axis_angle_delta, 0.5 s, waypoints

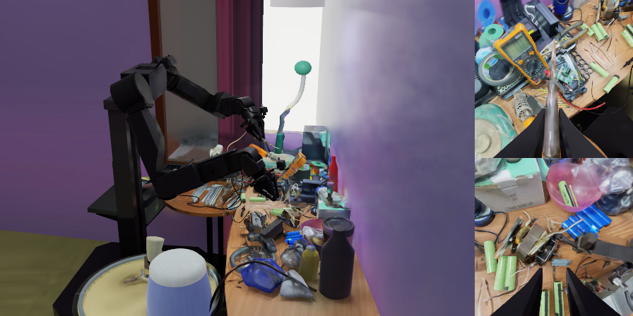R 541 -327 119, 57 -18 -80, -29 -96 0, 25. L 469 68 210, 49 -41 -77, -66 -75 -2, 15. Camera 570 -1825 810, -10 93 -34, 99 11 0

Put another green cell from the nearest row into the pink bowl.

right position: -7.8 4.1 -2.8; rotation: 0.28 0.96 0.01 1.9; gripper: 2.5
left position: -0.7 14.2 -1.1; rotation: 0.10 -0.21 0.97 18.5; gripper: 0.0
